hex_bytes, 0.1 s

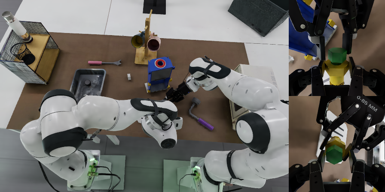R 146 957 395, -72 56 -40, -62 -79 1, 47. L 128 976 384, 5 61 79, 69 55 -46, 49. Camera 1045, 1 91 41, 100 -1 0

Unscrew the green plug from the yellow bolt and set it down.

8008008008008008007F0800800800800800800E5A
